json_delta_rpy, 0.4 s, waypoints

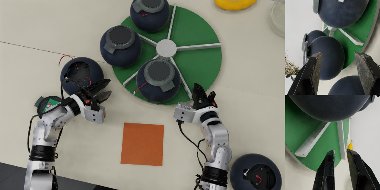R 447 -122 94, 85 38 -38, 40 1 92, 14. L 389 135 112, 75 -60 -29, -40 -5 -91, 42. Camera 140 -23 842, 32 7 -95, 21 -98 0

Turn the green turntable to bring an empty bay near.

{"right": {"position": {"x": 16.4, "y": -19.3, "z": -40.1}, "rotation": {"roll": -7.7, "pitch": -0.1, "yaw": -7.9}, "grip": 0.00}, "left": {"position": {"x": -53.0, "y": 47.5, "z": 38.9}, "rotation": {"roll": -12.1, "pitch": 11.9, "yaw": -5.3}}}
